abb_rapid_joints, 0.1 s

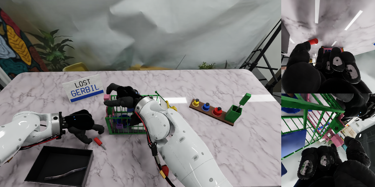R joints -69 -88 61 -71 -43 -10 7, 534 120 185, -5 97 -25, -100 -5 0, 41, tips -9 -122 200, -11 -178 196, 4 -124 127, 12 -119 122, 28 -129 114. L joints 62 -49 -46 -59 80 -47 26, 448 188 37, -30 -39 -87, 79 -62 0, 33, tips -29 134 186, -29 176 185, -11 135 117, 3 131 110, 8 131 91. Camera 160 -9 615, 69 1 -73, 2 -100 1
T_ROB_R: MoveAbsJ [-69.2,-87.8,60.8,-70.8,-42.7,-10.3,7.0], vmax, fine, tool0;
T_ROB_R: g_MoveTo 40.6;
T_ROB_R: Set_thumb [-8.7,-122.5,199.5];
T_ROB_R: Set_index [-10.8,-178.0,196.2];
T_ROB_R: Set_middle [3.9,-124.2,127.5];
T_ROB_R: Set_ring [11.7,-119.4,122.4];
T_ROB_R: Set_little [28.0,-128.6,113.5];
T_ROB_L: MoveAbsJ [61.9,-48.9,-45.9,-59.1,80.2,-47.0,26.1], vmax, fine, tool0;
T_ROB_L: g_MoveTo 33.1;
T_ROB_L: Set_thumb [-29.1,134.4,186.3];
T_ROB_L: Set_index [-29.4,175.9,185.3];
T_ROB_L: Set_middle [-11.0,135.3,116.8];
T_ROB_L: Set_ring [2.9,130.9,109.8];
T_ROB_L: Set_little [7.9,131.2,90.7];

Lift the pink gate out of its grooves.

T_ROB_R: MoveAbsJ [-69.1,-88.3,60.5,-69.9,-43.0,-10.3,6.4], vmax, fine, tool0;
T_ROB_R: g_MoveTo 7.3;
T_ROB_R: Set_thumb [0.2,-133.0,194.6];
T_ROB_R: Set_index [-4.4,-169.1,192.9];
T_ROB_L: MoveAbsJ [61.2,-47.9,-44.7,-59.7,78.6,-46.6,25.7], vmax, fine, tool0;
T_ROB_L: g_MoveTo 36.2;
T_ROB_L: Set_thumb [-28.9,134.5,186.2];
